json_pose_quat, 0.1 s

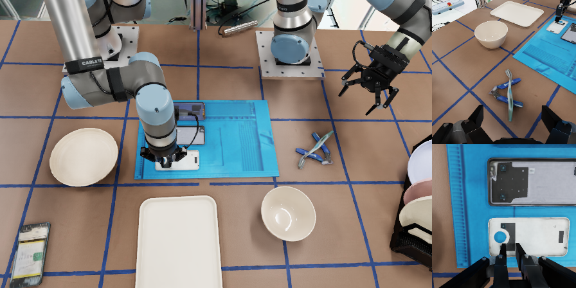R 492 -99 27, -1 0 -100, -2 100 0, 17. L 375 453 166, 44 -46 -77, -76 -65 -5, 88. Camera 853 -12 814, -48 7 -88, 4 100 7
{"right": {"position": [0.492, -0.099, 0.027], "rotation": [0.003, 0.008, -1.000, 0.000], "gripper": 0.017}, "left": {"position": [0.375, 0.453, 0.166], "rotation": [0.120, 0.852, -0.399, 0.317], "gripper": 0.088}}

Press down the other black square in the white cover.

{"right": {"position": [0.494, -0.099, 0.023]}, "left": {"gripper": 0.089}}
